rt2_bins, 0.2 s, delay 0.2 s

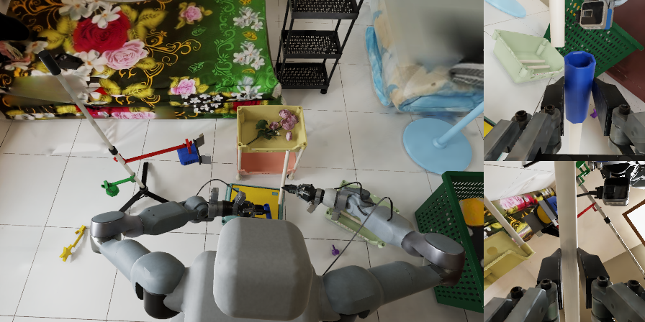R 431 -134 386, 25 96 -15, -77 29 57, 14. L 350 -70 319, 8 -99 -14, -79 -14 59, 23. Camera -48 40 1535, 45 1 -89, 6 -100 2

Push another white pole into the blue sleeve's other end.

0 127 134 131 132 130 128 255 128 128 128 128 128 128 255
